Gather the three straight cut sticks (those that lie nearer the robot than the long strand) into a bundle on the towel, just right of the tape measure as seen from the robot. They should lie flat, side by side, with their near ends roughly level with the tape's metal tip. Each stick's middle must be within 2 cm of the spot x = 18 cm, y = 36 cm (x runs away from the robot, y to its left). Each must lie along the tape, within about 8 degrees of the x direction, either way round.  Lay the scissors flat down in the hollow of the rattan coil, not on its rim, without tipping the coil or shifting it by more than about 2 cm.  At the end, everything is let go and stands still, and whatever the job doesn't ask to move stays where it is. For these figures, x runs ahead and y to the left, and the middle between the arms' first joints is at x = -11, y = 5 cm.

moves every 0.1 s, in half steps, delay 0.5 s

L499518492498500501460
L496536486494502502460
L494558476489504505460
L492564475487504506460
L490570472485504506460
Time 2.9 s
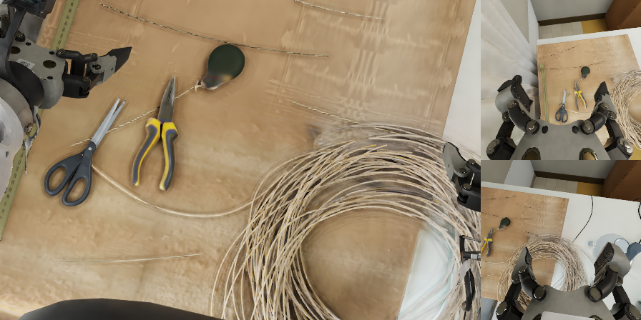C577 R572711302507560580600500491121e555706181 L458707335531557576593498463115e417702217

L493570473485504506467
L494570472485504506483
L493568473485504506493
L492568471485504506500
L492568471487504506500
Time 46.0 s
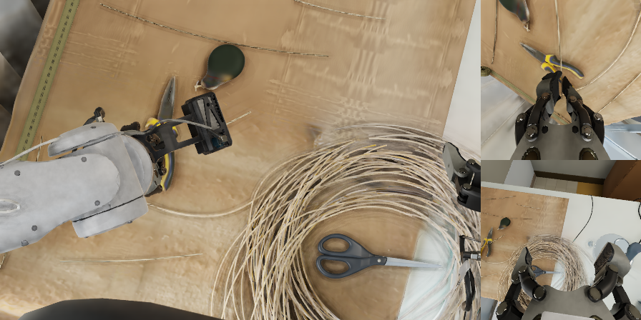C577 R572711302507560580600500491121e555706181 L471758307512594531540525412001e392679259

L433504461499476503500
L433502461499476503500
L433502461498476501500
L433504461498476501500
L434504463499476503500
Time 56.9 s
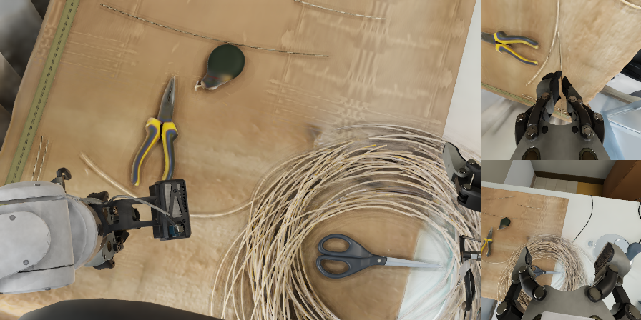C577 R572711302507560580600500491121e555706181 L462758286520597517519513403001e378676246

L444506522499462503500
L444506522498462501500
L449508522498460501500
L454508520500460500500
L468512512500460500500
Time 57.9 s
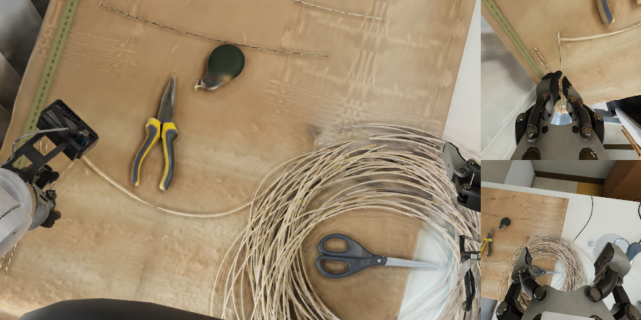C577 R572711302507560580600500491121e555706181 L437759298504596526579513440001e373673239

L497516499498474501500
L499516498498486501500
L500516500
L497516499
L499516498
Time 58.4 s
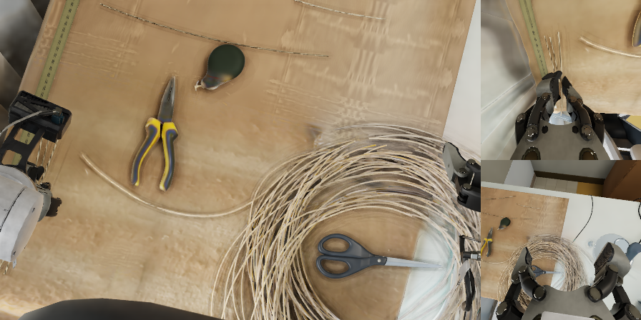C577 R572711302507560580600500491121e555706181 L434763299495597525595513472001e377679236

L500518496
L502512495
L500506496
L500504496
L501504497
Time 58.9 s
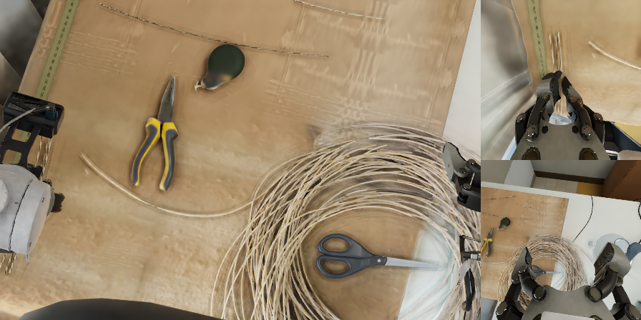C577 R572711302507560580600500491121e555706181 L434766300493597525596513477001e379681236

L501504497
L499502498
hold
hold
L500500500500500500514
L500498500500500500514
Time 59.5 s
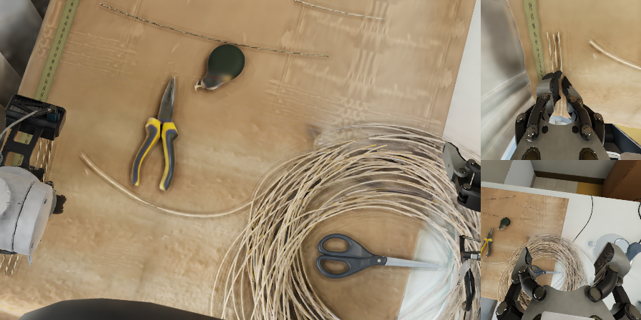C577 R572711302507560580600500491121e555706181 L434767299493597525596513476001e380682235

L500480500500500500511
L500462500
L501438506508500503500
L499422509515502504500
L506410515515504504500
L509404516513504505500e488480518
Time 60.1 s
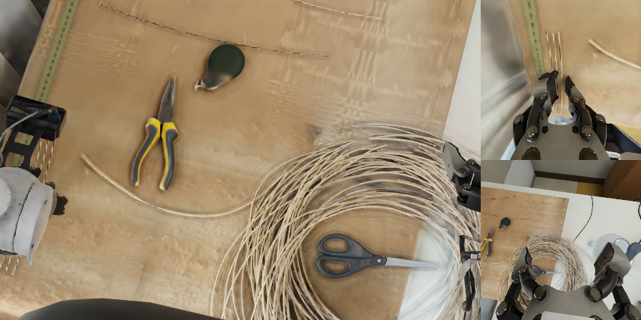C577 R572711302507560580600500491121e555706181 L434765299493597524596513476014e378680236

L509436516510502502500e497492512
L506476508
hold
hold
hold
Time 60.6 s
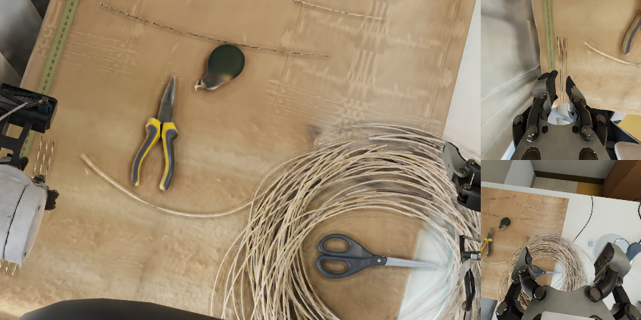C577 R572711302507560580600500491121e555706181 L435746301490594534595519476014e375676238

hold
hold
hold
hold
hold
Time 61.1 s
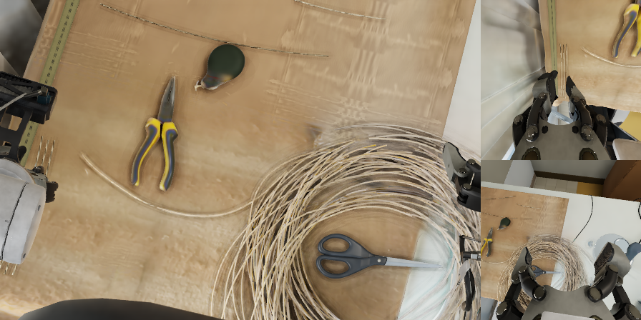C577 R572711302507560580600500491121e555706181 L435745302490593534595519476014e375675239

hold
hold
hold
hold
hold
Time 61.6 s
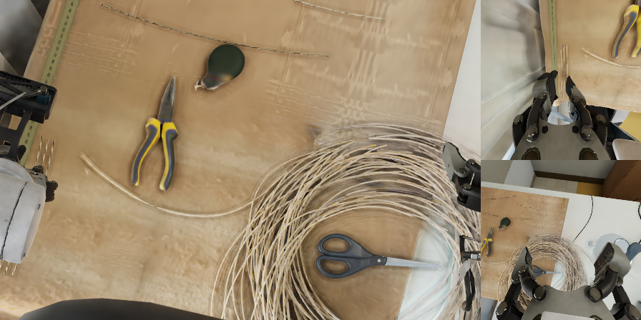C577 R572711302507560580600500491121e555706181 L435745302490593535595519477014e375675239

done
